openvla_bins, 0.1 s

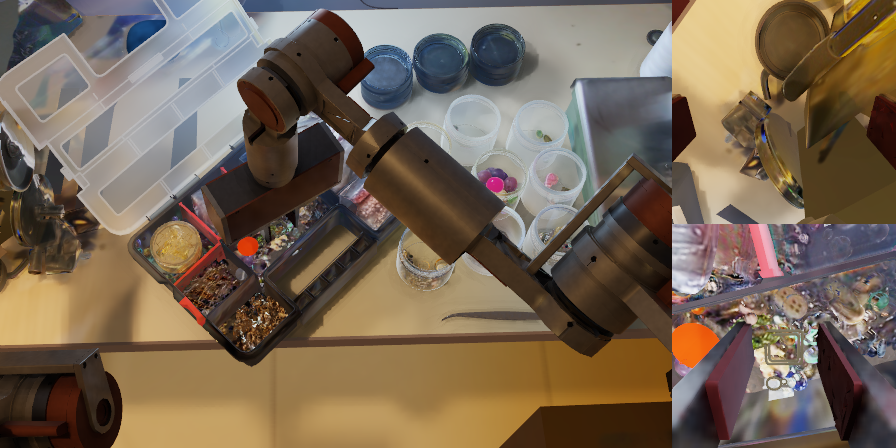R -71 0 1027, -4 37 93, 84 -49 23, 31. L -421 5 957, 0 43 90, -75 -60 29, 84. Camera 986, 0 -42 -91

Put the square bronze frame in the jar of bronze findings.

128 128 128 128 129 129 97 128 128 128 128 128 128 255
